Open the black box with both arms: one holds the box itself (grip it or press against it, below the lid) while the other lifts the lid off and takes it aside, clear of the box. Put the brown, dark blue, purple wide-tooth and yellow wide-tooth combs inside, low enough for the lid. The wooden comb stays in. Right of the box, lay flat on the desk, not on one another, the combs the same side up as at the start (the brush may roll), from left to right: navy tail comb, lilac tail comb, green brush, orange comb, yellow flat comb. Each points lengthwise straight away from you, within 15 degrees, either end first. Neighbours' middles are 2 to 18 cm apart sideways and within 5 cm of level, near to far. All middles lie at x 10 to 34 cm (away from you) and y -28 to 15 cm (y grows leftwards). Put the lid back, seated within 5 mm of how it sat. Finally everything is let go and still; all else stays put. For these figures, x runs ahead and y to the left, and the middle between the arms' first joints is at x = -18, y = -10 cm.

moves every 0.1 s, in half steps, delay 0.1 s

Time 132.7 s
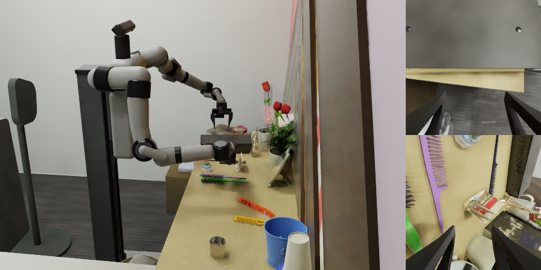C519 R534682685518570569508429570044e451647635 L528686801499577436400500502068e461605799

R499492497
R501494506
R502496504
R502494504
R502494504
R502496504
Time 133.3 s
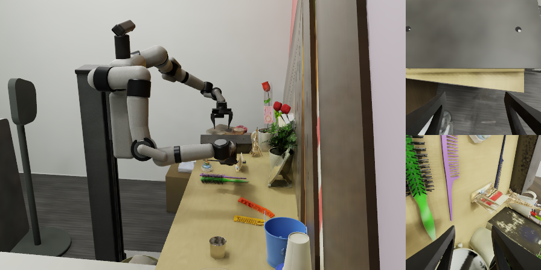C519 R534680685518570569506429570044e451646632 L528686801499577436400500502068e461605799

hold
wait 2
R513510484495506504500e507496500
R545532446479520510500e524484497
R580560392460538521500e543468493
R601564339444552528500e562452490
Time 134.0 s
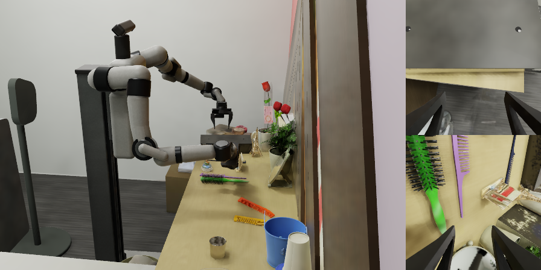C519 R541687675520580557521440577044e454643631 L528686801499577436400500502068e461605799

R590554308436558535500e567442489
R561536305440558540500e566436491
R530514326448554540500e558438492
R510498365459544533500e544448495
R501492419476526522500e527466499
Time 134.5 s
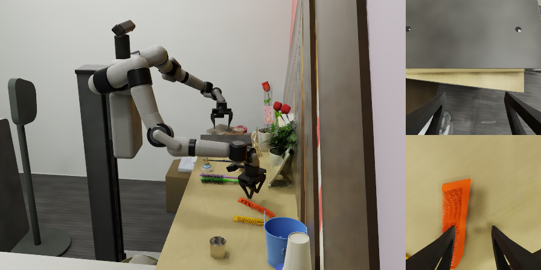C519 R553697630504600504570495571044e467631629 L528686801499577436400500502068e461605799

R499494468492510509500e513484502
R501498496
hold
hold
hold
R498514506500500500514
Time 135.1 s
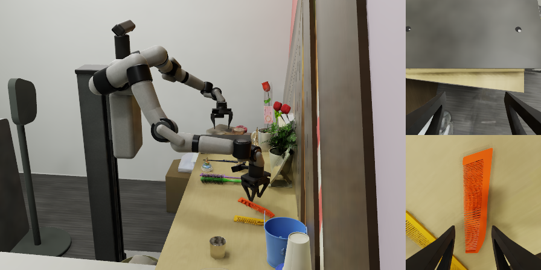C519 R553695626500600500573500568044e470627629 L528686801499577436400500502068e461605799

R498526511500502500514
R498530513500502500508
R495524511
R496520507
R499518502
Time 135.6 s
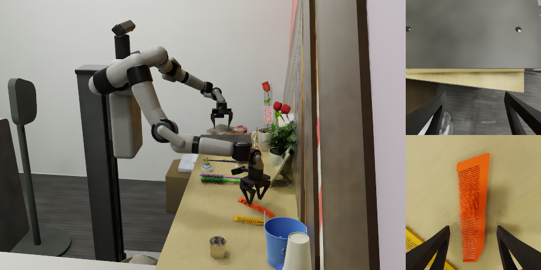C519 R553700628501600499574500567057e471628630 L528686801499577436400500502068e461605799

R499518502e508488498
R501514503e507488497
R504506498
R504502493
R502506497
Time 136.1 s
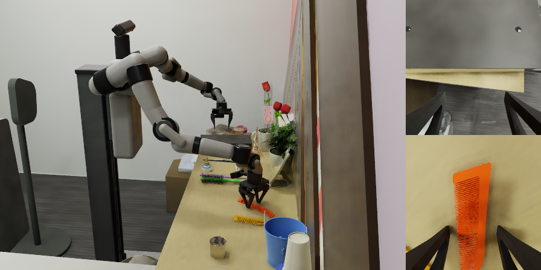C519 R553704629499600500574501567057e472627631 L528686801499577436400500502068e461605799

R501508496
R499508497
R500504500
hold
hold
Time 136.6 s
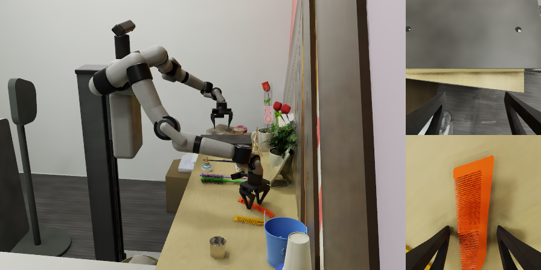C519 R553704628500600499574501567057e472626631 L528686801499577436400500502068e461605799

hold
R500502500500500500495
R500502500500500500495
R500502500500500500492
R500500500500500500492
R500500500500500500492
R500500500500500500492
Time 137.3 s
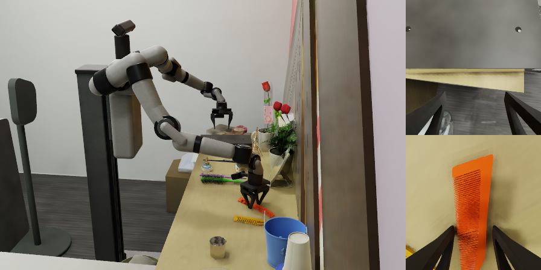C519 R553704628500600499574501567043e473625631 L528686801499577436400500502068e461605799

R500500500500500500492
R500500500500500500492
R500500500500500500492
R500500500500500500492
R500500500500500500492
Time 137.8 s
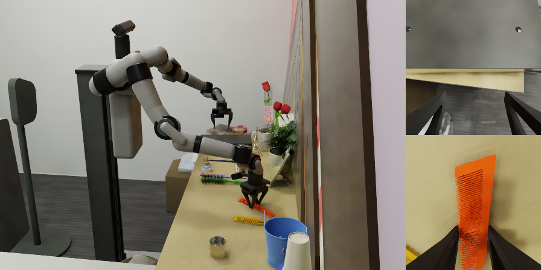C519 R553704628500600499574501567035e473625631 L528686801499577436400500502068e461605799

R500500500500500500495
R500500500500500500506
R500490500
R500480500
R500466500
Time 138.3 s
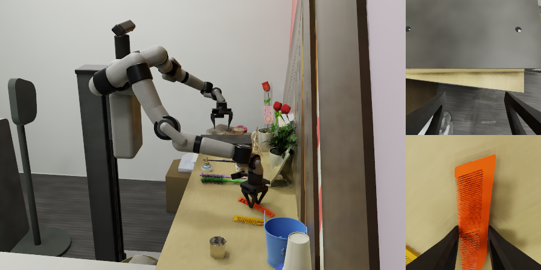C519 R553703630500600500574500568035e472626631 L528686801499577436400500502068e461605799

R498458492
R497472493
R497492493
R496502495
R498500496
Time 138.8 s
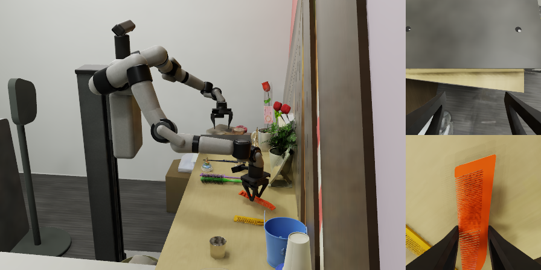C519 R554697629501600500574500568035e470628629 L528686801499577436400500502068e461605799

hold
hold
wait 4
R499498504498496499500e498500496
R497492515495484497500e489502488
R490486537490470493500e478504479
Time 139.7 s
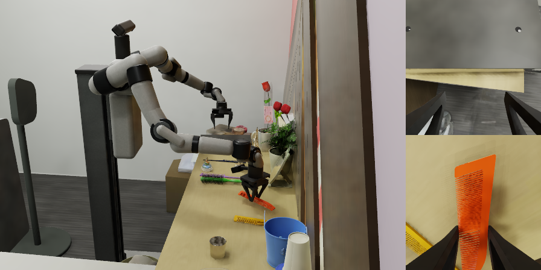C519 R553697629501600497572501570035e468628627 L528686801499577436400500502069e461605799

R476486566491456492500e468506469
R446498589493446496500e459506464
R413512603497442501500e456504461
R387522610503442507500e454500460
R375522602508446510500e460498466
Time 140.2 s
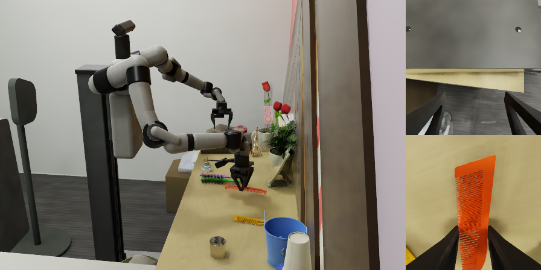C519 R538697653505600495533503594035e461628620 L528686801499577436400500502069e461605799

R387516577508458510500e465496472
R425510549504476508500e478498483
R468504520502490504500e493498493
R492500504
hold
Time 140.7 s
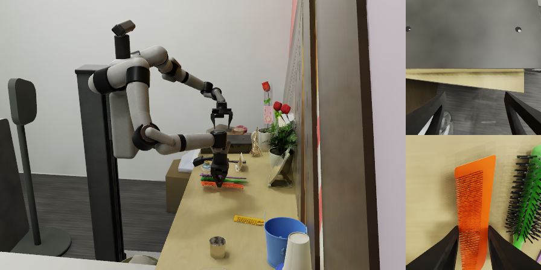C519 R521700664499600499514501599035e455628616 L528686801499577436400500502069e461605799

R499498504
R501498506
R498498506
R499500504
R499498504
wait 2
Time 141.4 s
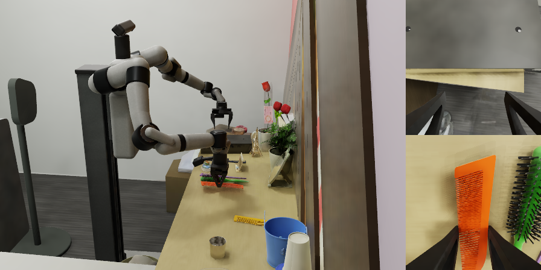C519 R521700664500600499514501599035e455628616 L528686801499577436400500502069e461605799

R502512501
R502524501
R501528498
R498526496
R499516497500500500514
R502506497498500499512
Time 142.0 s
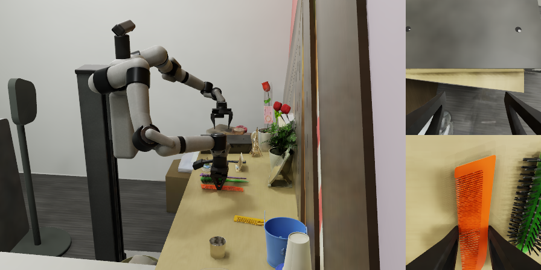C519 R521704664500600500513500599038e455630617 L528686801499577436400500502069e461605799

R503502495498502499508e504492498
R503502495e504492498
R501504496
R502504489
R503492492
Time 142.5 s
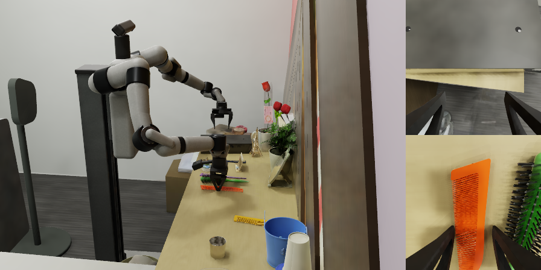C519 R521704666499600501513499599045e455629617 L528686801499577436400500502069e461605799

R502482494
R499450497497500501516
R499420504500498500516
R503442502501498498510
R502480497e506476487
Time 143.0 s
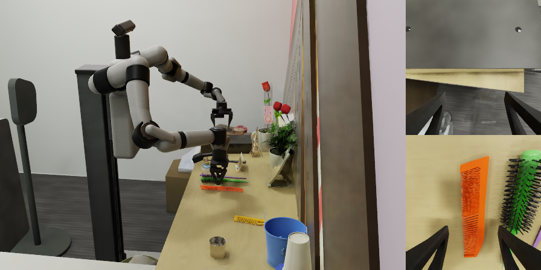C519 R523692665502600500512500599061e456625614 L528686801499577436400500502069e461605799

R494504498e503486495
R493504500
R500502500
hold
hold
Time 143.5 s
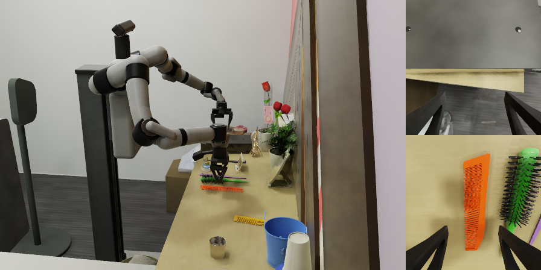C519 R521693664500600499513501599061e456623613 L528686801499577436400500502069e461605799

hold
hold
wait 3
R503502495e500498500
R519506482499504494500e501496498
R538512460498508489500e504492498
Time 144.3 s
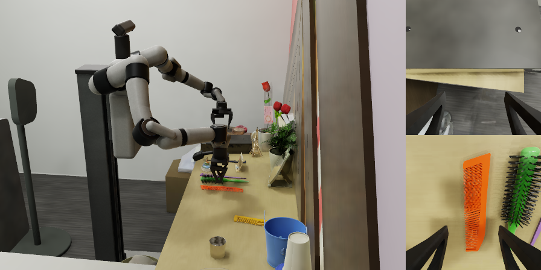C519 R522694663500600500514499599061e457622613 L528686801499577436400500502069e461605799

R558516437495512485500e507490497
R571518410495514482500e508486496
R579514394494514480500e511482495
R576510385494512480500e511482495
R569504373493510478500e509480494
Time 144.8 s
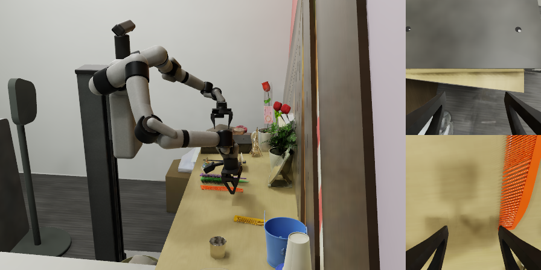C519 R539699643516599497525499597061e459619612 L528686801499577436400500502069e461605799

R561498370492508480500e509480494
R548496369492506483500e511480495
R536492373494504487500e509480497
R521488387495504489500e508482496
R513488401494502494500e507484497
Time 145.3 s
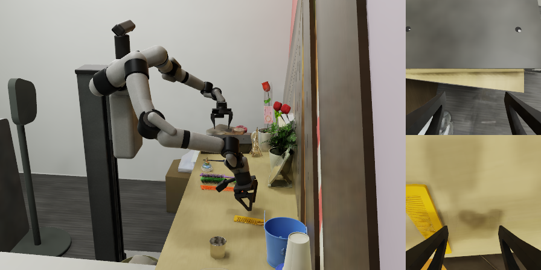C519 R550698612530595492531499595061e461614611 L528686801499577436400500502069e461605799

R506488418496500495500e507486497
R501490436e504488498
R500494467497500498500e501494498
R502496487e501498498
R499498497
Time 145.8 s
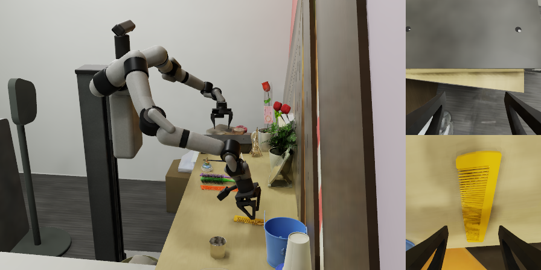C519 R551696598532594489531500595061e462612610 L528686801499577436400500502069e461605799

hold
hold
hold
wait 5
R503518502
R507536507
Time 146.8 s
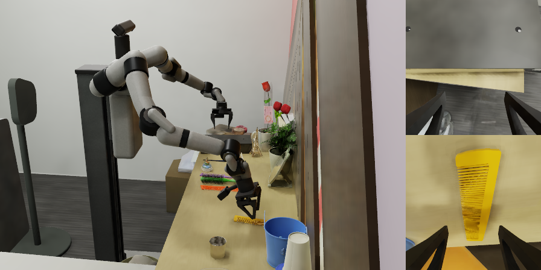C519 R551696598533594488531502595061e462612611 L528686801499577436400500502069e461605799

R505542511
R502538516
R503524507
R501518503
R502508504503500499495
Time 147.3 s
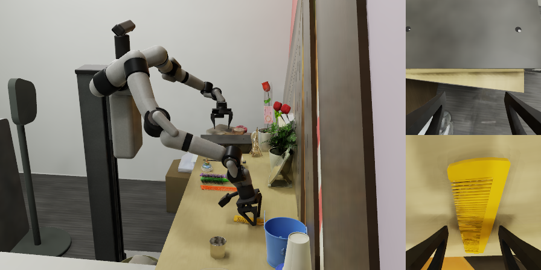C519 R552704598532594488531502595061e465615615 L528686801499577436400500502069e461605799

R502502504503500499495
R501502503502500501492
R499502502502500501492
R497504501500500500492
R498502499500500500492
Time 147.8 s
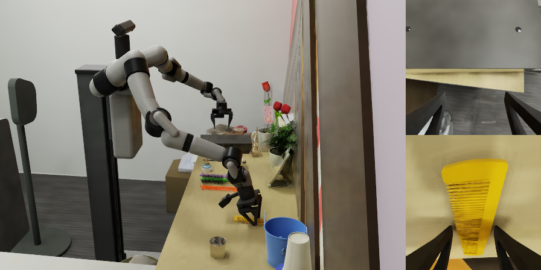C519 R552704599533594489531501595047e466615616 L528686801499577436400500502069e461605799

R499502502502500501492
R499502502502500501492
R498500499500500500492
R498500499500500500495
R499502502500500500495
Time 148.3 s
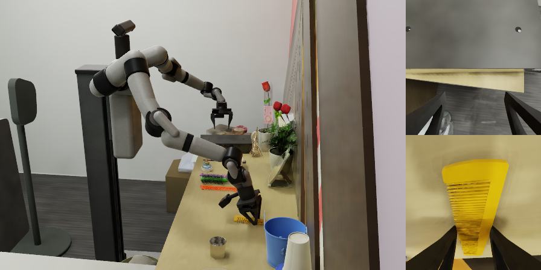C519 R553704599533594489531500595040e466615615 L528686801499577436400500502069e461605799

R499492502500500500506
R499482502
R500450500
R499426497
R498448492
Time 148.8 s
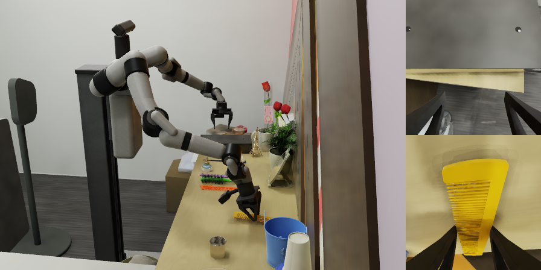C519 R552697601532594490531499595040e463614613 L528686801499577436400500502069e461605799

R500476488
hold
R496504502
R496502502
hold
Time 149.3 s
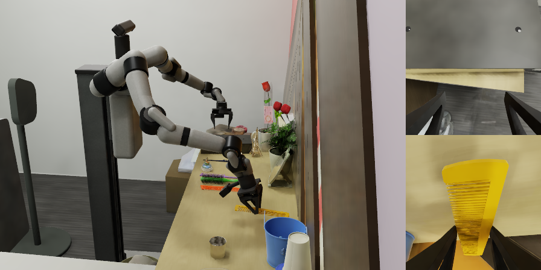C519 R553693599533594489531500595040e462611610 L528686801499577436400500502069e461605799

hold
hold
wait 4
R502500504498498499500e500500500
R502500516495494497500e493500496
R501500534492490495500e485500490
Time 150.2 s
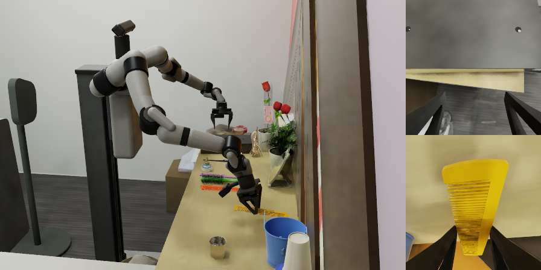C519 R552693600533594489530501595039e461611609 L528686801499577436400500502069e461605799

R497500555489486491500e477498485
R484506576491484492500e470496480
R461512592494484494500e465494477
R439518604497486498500e460492476
R418518611502488501500e460490476
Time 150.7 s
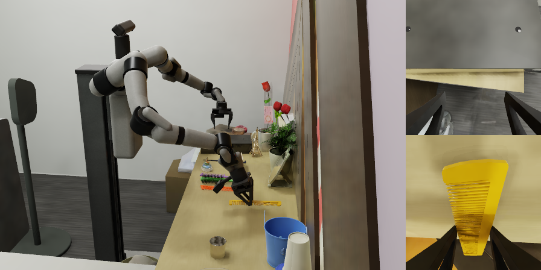C519 R545695623540591488515507599040e454610605 L528686801499577436400500502069e461605799

R403516611505492503500e459488478
R399512599507496507500e463488480
R404506581507498507500e469488485
R426500559507500507500e474488488
R455498532504502505500e486492493
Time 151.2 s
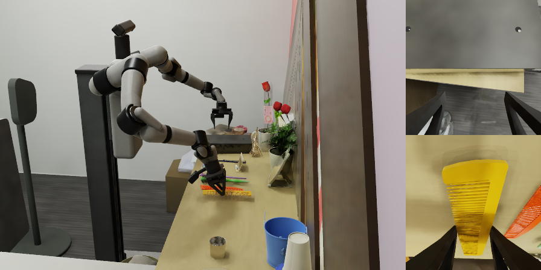C519 R520699648534594496509501600040e446608601 L528686801499577436400500502069e461605799

R487498508e495496497
hold
R504498498
R504498498
R504498498
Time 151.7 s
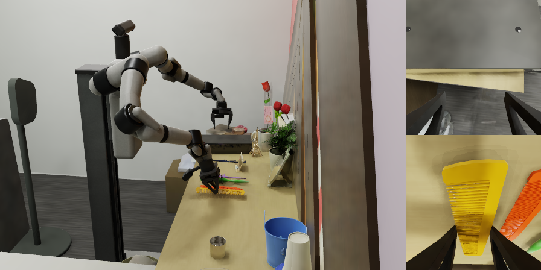C519 R518699649533594496510501599040e445607600 L528686801499577436400500502069e461605799

hold
hold
R500512500
R500524500
R502526501
R501526503
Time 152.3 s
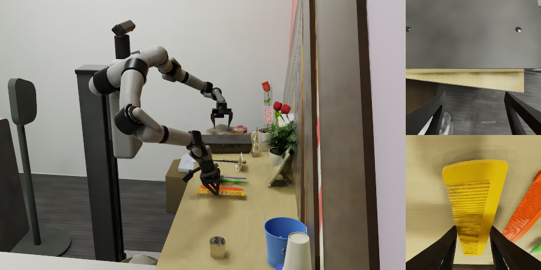C519 R518702648533594495511502599040e445608601 L528686801499577436400500502069e461605799

R504514505501498498514
R503506502501498498512
R504500501501500498508
R506500499
hold
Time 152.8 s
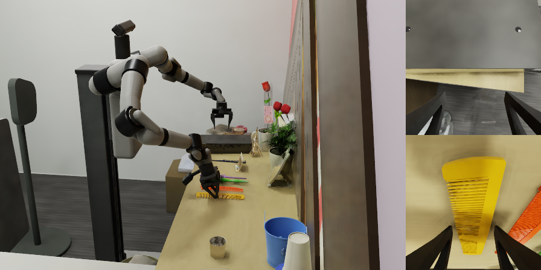C519 R518703649533594496511501599050e445609601 L528686801499577436400500502069e461605799

hold
R502492501
R502480501
R501448498
R500422500
R506406494
R502408494
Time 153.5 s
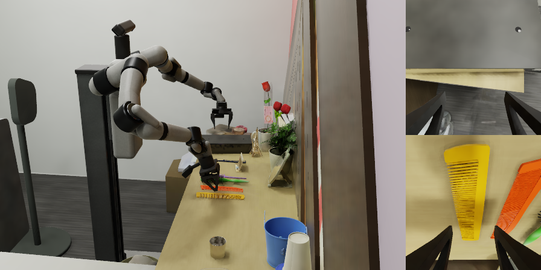C519 R518691650533594497511499599050e444603599 L528686801499577436400500502069e461605799

R500444493
R503478492
R499498497
R495500497
R495500497
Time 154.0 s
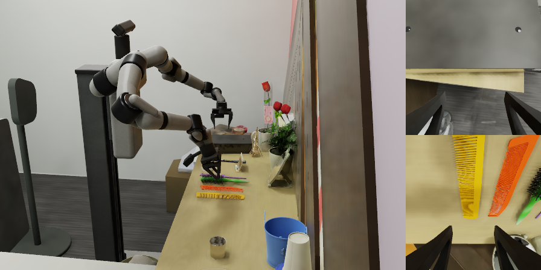C519 R520683650535594497511499599050e444597598 L528686801499577436400500502069e461605799

R495502497
hold
hold
hold
hold
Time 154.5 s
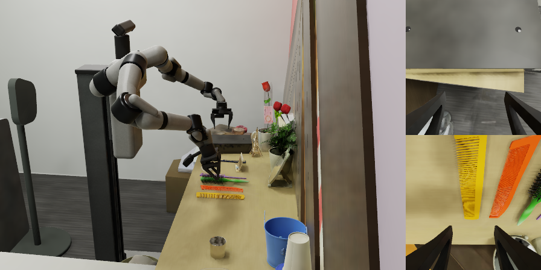C519 R519683649535594496511500599050e443597598 L528686801499577436400500502069e461605799

hold
hold
hold
hold
hold
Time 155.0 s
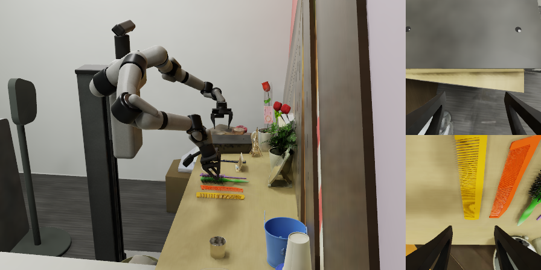C519 R519683649535594496511500599050e443597598 L528686801499577436400500502069e461605799

hold
hold
hold
hold
